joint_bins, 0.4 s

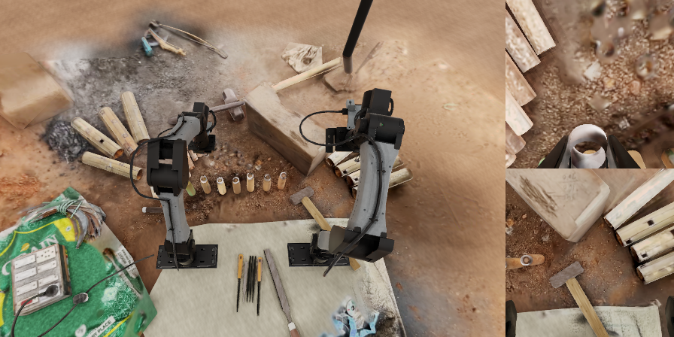R joints -14 76 98 -85 -5 -11, 268 -280 403, 45 -2 -89, -3 -100 0, 98. L joints -6 119 87 -52 -1 -4, 413 189 132, 12 0 -99, -4 -100 0, 25. Camera -158 -1 1064, 46 0 -89, -2 -100 0

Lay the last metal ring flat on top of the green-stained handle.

128 128 128 128 128 128 255 153 57 47 136 130 138 46
